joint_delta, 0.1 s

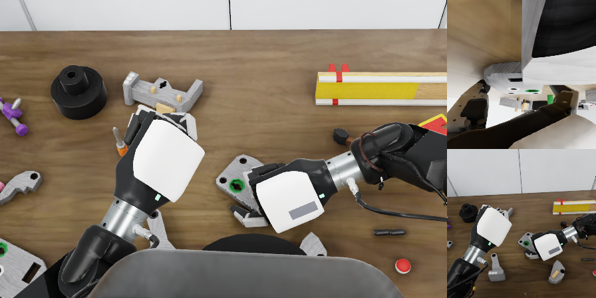R joints -59 -28 88 30 -103 -3 -60, 437 -11 13, 54 49 -69, -68 73 -1, 89, tips -5 83 187, -4 191 181, -14 122 115, -33 124 111, -52 127 109. L joints -8 25 -38 -32 121 4 -28, 452 131 182, 86 26 -44, 46 -78 42, 25, tips 9 120 179, 7 164 176, 17 123 114, 36 124 110, 55 127 108. Camera -5 -6 864, 52 5 -85, 0 -100 -6

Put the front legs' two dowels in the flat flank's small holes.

R494450496420505487525507i500499500 L500500500500500500500507t500501500i500500500
